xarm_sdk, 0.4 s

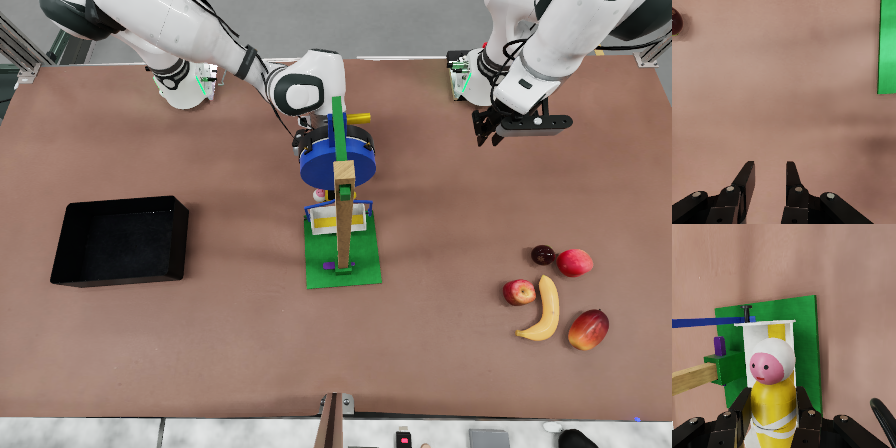R 436 1 124, 59 2 -81, -81 -1 -59, 40. L 395 362 316, -1 0 -100, 1 -100 0, 29. Camera 819 26 939, -33 -2 -94, 0 100 -2
right.set_servo_cartesian([435.9, 1.1, 124.1, -144.1, 0.6, -88.9])
right.set_gripper_position(378)
left.set_servo_cartesian([395.4, 362.5, 316.2, -179.7, 0.5, 0.8])
left.set_gripper_position(276)

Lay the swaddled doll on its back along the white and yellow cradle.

right.set_servo_cartesian([454.6, 7.9, 107.8, -142.3, 0.0, -86.1])
right.set_gripper_position(1)
left.set_servo_cartesian([395.5, 362.6, 316.2, -179.8, 0.4, 0.8])
left.set_gripper_position(271)
